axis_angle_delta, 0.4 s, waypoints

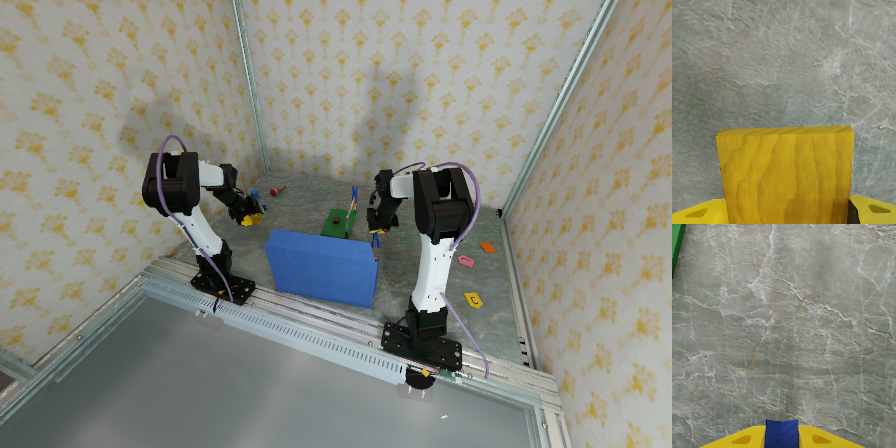R 339 -105 81, 25 25 -94, 39 -91 -13, 11. L 267 340 74, 41 -26 -87, 48 -75 45, 39. Camera -395 -209 710, 73 25 -64, 32 -95 0

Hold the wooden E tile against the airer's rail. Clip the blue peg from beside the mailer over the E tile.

right position: 1.5 1.8 3.3; rotation: 0.43 -0.79 0.45 24.9; gripper: 0.5
left position: 6.5 -8.1 2.6; rotation: -0.16 -0.70 -0.70 38.2; gripper: 3.4
